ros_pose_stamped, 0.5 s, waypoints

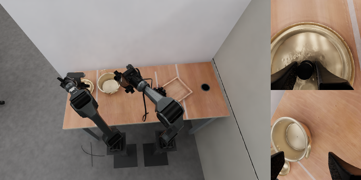R 301 95 178, 29 23 -93, -69 -62 -37, 70. L 381 403 29, 39 -2 -92, -4 -100 0, 30. Camera -161 18 995, 46 0 -89, -4 -100 -2
right_pose: {position: {x: 0.3015, y: 0.0948, z: 0.1785}, orientation: {x: -0.897, y: 0.399, z: -0.089, w: 0.169}}
right_gripper: {position: 0.0701}
left_pose: {position: {x: 0.3811, y: 0.4034, z: 0.0294}, orientation: {x: 0.980, y: -0.020, z: 0.197, w: 0.006}}
left_gripper: {position: 0.0296}

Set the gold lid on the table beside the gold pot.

right_pose: {position: {x: 0.3028, y: 0.0939, z: 0.1760}, orientation: {x: -0.898, y: 0.400, z: -0.090, w: 0.161}}
right_gripper: {position: 0.0700}
left_pose: {position: {x: 0.3817, y: 0.3998, z: 0.0275}, orientation: {x: 0.981, y: -0.023, z: 0.195, w: 0.015}}
left_gripper: {position: 0.0604}
